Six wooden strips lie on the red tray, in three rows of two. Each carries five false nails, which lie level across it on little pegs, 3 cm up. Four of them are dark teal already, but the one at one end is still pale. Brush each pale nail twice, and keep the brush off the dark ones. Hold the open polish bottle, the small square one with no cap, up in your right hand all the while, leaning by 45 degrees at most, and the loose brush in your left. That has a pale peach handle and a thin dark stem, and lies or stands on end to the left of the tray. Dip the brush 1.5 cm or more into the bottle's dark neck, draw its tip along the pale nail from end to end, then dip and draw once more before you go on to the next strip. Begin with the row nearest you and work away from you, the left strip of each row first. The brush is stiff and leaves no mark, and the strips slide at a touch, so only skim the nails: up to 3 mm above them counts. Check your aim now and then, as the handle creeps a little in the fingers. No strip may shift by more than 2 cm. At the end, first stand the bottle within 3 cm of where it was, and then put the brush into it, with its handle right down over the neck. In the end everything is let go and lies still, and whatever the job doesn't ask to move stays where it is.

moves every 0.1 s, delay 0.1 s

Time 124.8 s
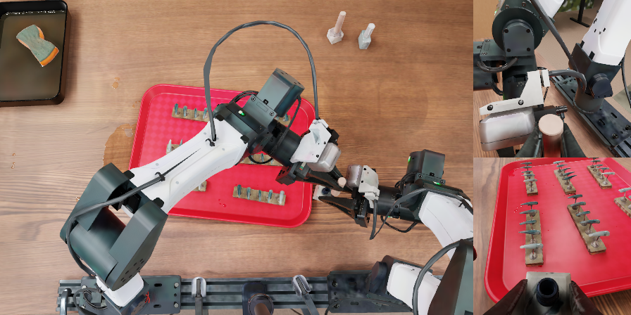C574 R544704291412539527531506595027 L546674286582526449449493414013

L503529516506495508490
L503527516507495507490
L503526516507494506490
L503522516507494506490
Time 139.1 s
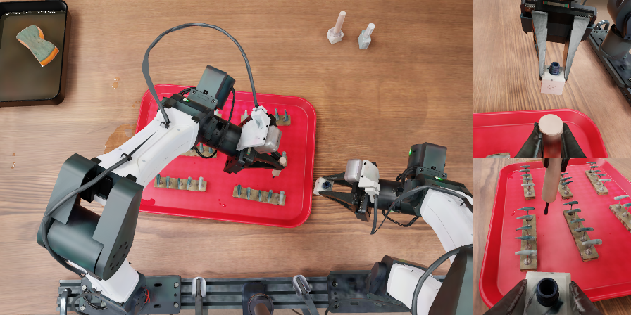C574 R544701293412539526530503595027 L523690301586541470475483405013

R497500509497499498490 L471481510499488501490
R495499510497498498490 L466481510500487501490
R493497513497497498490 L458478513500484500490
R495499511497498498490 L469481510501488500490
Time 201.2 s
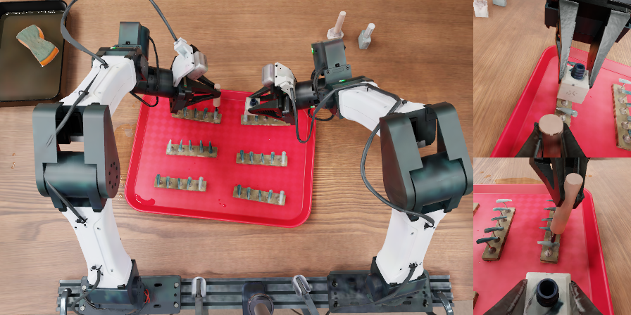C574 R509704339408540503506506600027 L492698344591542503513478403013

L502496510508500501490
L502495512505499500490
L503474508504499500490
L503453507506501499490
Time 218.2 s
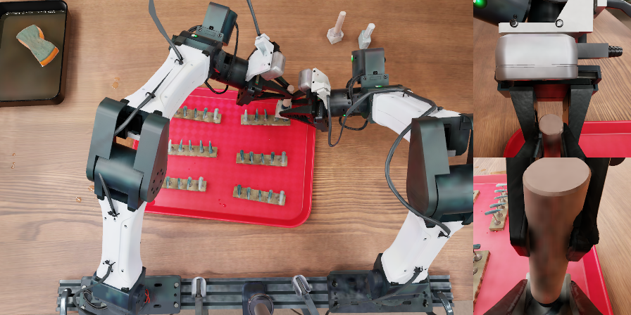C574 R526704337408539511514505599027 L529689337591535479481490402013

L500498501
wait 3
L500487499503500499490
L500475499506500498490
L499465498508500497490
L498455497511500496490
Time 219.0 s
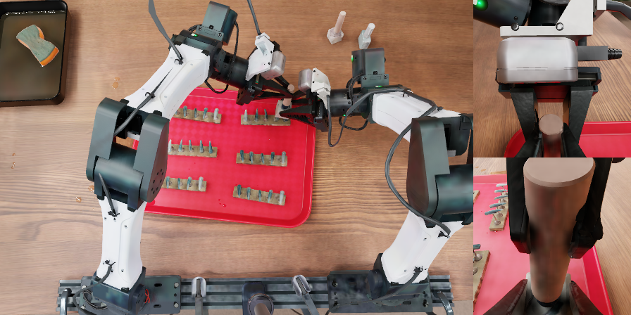C574 R526704337408539511514505599027 L529688338591535479481491402013

L498456497511500496490
L499464497509500497490
L485477503503496501490
L471486509498493505490
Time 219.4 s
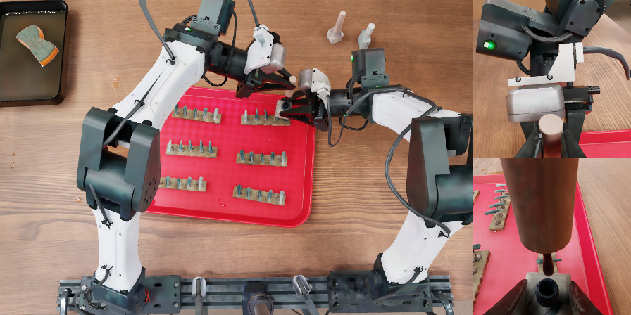C574 R526704337408539511514505599027 L529678337592534482481498402013

L471488512499493505490
L470500512499493505490
L472515504494494507490
L474523499491494508490
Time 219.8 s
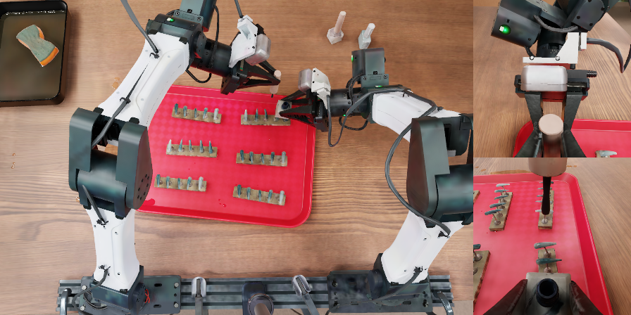C574 R526704337408539511514505599027 L520677339592537485488489401013

L472532499489493509490
L469540497486493509490
L476534496488495508490
L480533497490495507490
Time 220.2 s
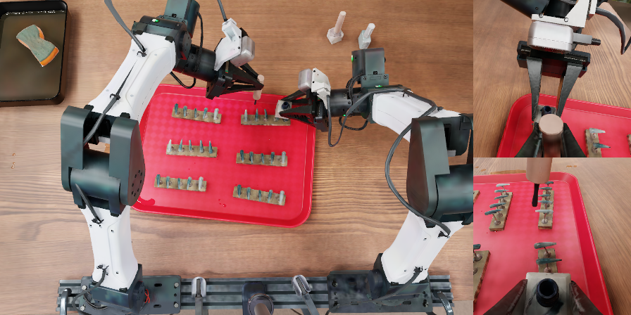C574 R526704337408539511514505599027 L513683339590541486495478403013

L484534496489496507490
L485534498491496506490
L486533501493496505490
L488530499493496505490
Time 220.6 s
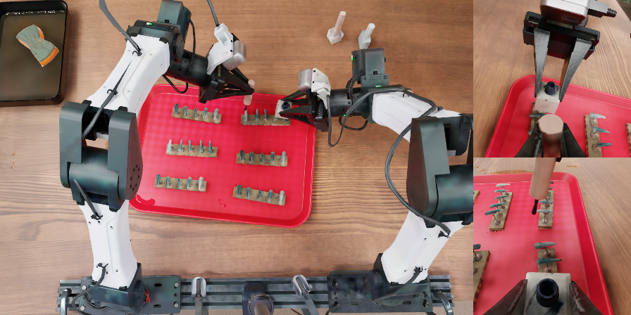C574 R526704337408539511514505599027 L509689340589544487499472404013

L491528498494497504490
L497523495496500502490
L502519493497502500490
L505516492499503499490
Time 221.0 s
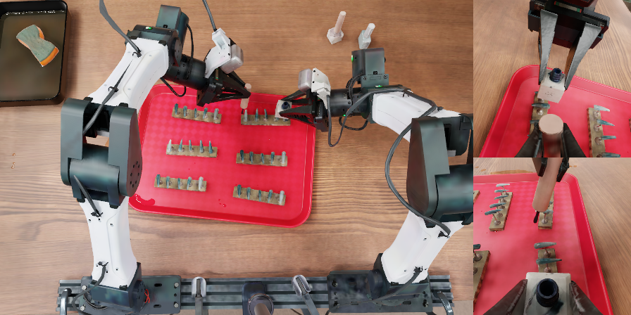C574 R526704337408539511514505599027 L508693340589544487501470405013

L506513492500503498490
L505514491499503498490
L505516489497503499490
L505518489495502500490
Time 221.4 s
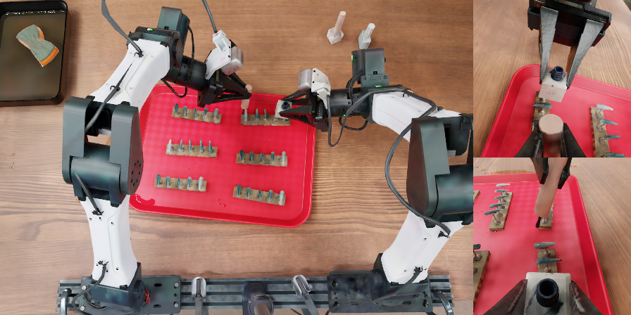C574 R526704337408539511514505599027 L508694340589544486499471404013

L505519488495502500490
L504517489495502500490
L503514491496501500490
L503512492496501500490
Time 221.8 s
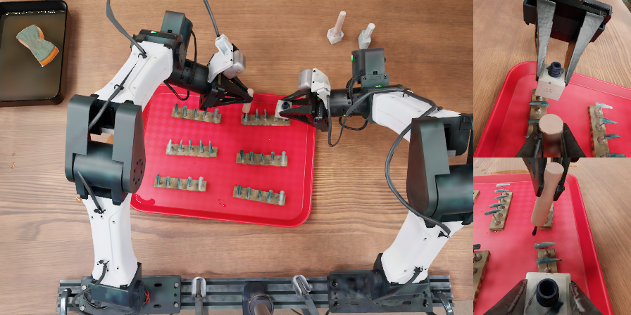C574 R526704337408539511514505599027 L509696339589544485499470405013

L502510492497501500490
L502510492497501500490
L502510492497501500490
L502508494
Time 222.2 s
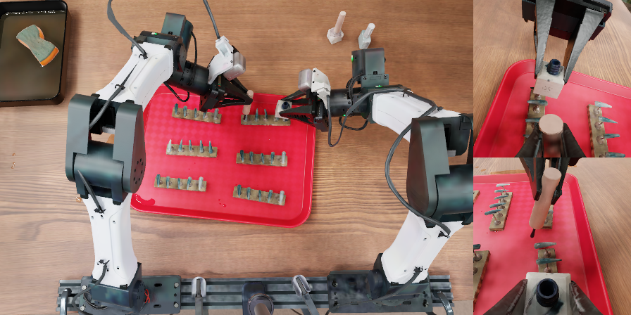C574 R526704337408539511514505599027 L509697338589544484498468405013

L502505496
L501503498
hold
hold
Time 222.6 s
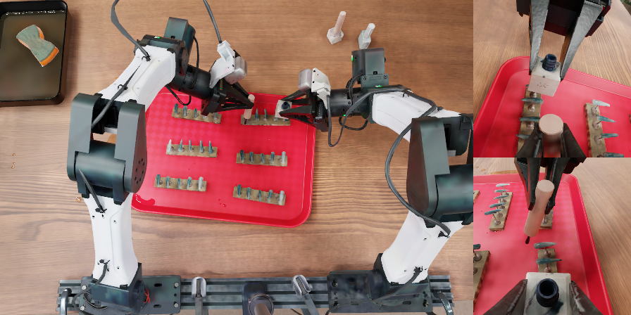C574 R526704337408539511514505599027 L509699337589543483498467406013

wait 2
L500498504
L501496507502499500490
L496495513503497499490
L490493517504495499490
L490493516503495499490
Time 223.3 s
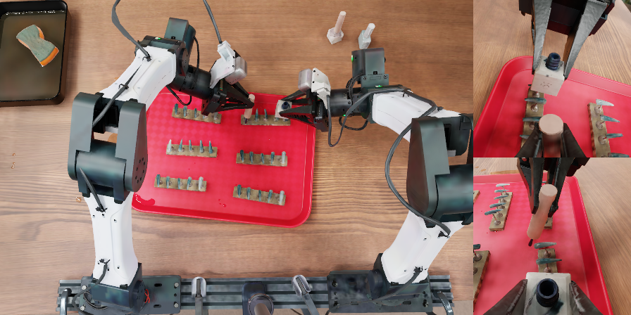C574 R526704337408539511514505599027 L510700338589543483498468405013

L491493515502495500490
L492493514502495500490
L494493514503496500490
L493493513503496500490
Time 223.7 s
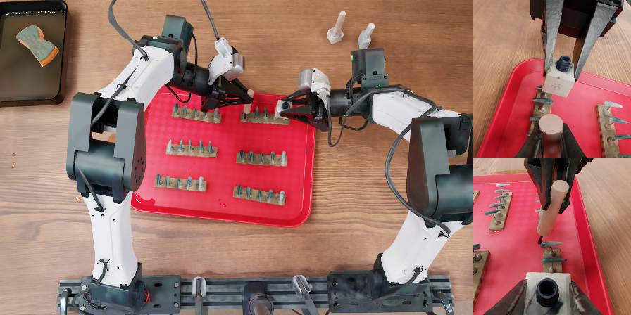C574 R526704337408539511514505599027 L509699340590542487499471404013

L493494513504497500490
L493494513506498500490
L493494513508499500490
L493494513509499500490
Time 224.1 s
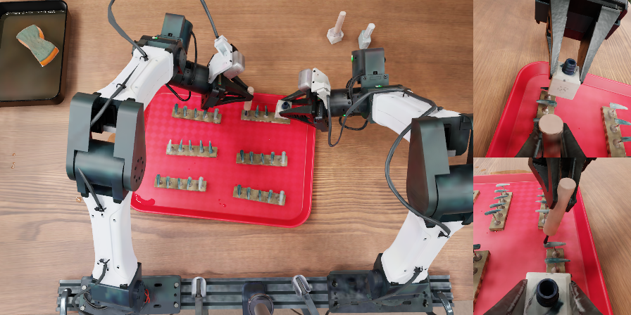C574 R526704337408539511514505599027 L509699342590542488500473404013

L493494514510499500490
L492494514510499500490
L492494513509499500490
L492494514507497501490
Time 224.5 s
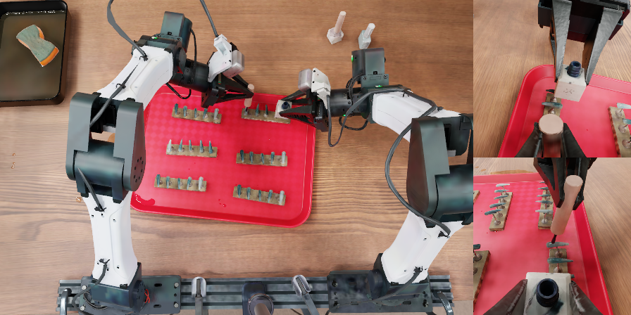C574 R526704337408539511514505599027 L509699343591541490499479402013

L492494515504496501490
L500473509505499500490
L507451503507502499490
L513436499510504498490
